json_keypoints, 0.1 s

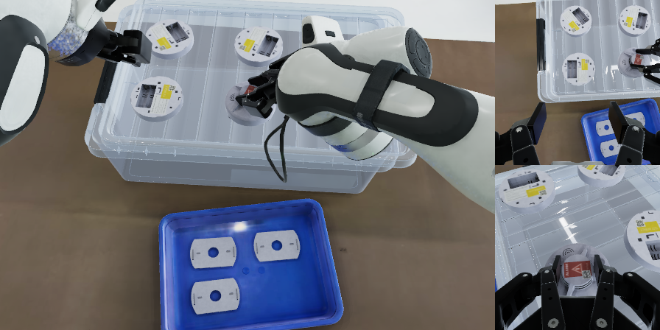R 548 55 228, 32 67 -67, 90 -43 0, 45. L 432 234 431, 50 -3 -87, -5 -100 0, 73. Camera 1 13 910, 50 4 -87, 7 -100 -1
{"right": {"points": [509.1, -24.4, 308.3, 518.5, 69.6, 227.4, 577.1, 41.3, 227.6]}, "left": {"points": [372.4, 236.8, 535.3, 429.7, 187.5, 431.3, 434.8, 279.9, 431.4]}}

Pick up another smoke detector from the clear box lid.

{"right": {"points": [511.8, -24.3, 306.8, 538.6, 61.0, 225.8, 561.3, 50.2, 225.8]}, "left": {"points": [372.3, 236.6, 535.2, 429.8, 187.7, 431.2, 434.7, 279.7, 431.5]}}
